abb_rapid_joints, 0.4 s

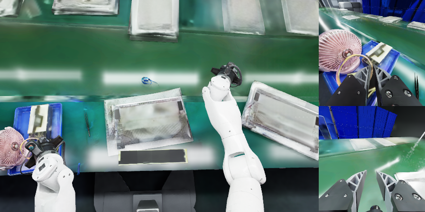R joints -48 -62 57 -61 54 22 -49, 665 -410 137, 73 -54 -42, -55 -83 11, 24. L joints 118 -77 -108 -134 -51 41 58, 316 438 131, 57 58 -59, 71 -70 0, 4. Camera 150 3 933, 37 -6 -93, -2 -100 6
T_ROB_R: MoveAbsJ [-48.2,-62.0,57.5,-60.9,53.8,21.5,-49.1], vmax, fine, tool0;
T_ROB_R: g_MoveTo 23.6;
T_ROB_L: MoveAbsJ [118.1,-77.0,-107.9,-133.9,-50.9,41.1,57.8], vmax, fine, tool0;
T_ROB_L: g_MoveTo 4.0;

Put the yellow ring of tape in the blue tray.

T_ROB_R: g_MoveTo 23.8;
T_ROB_L: MoveAbsJ [115.0,-77.5,-106.6,-121.1,-53.3,40.9,54.0], vmax, fine, tool0;
T_ROB_L: g_MoveTo 0.0;
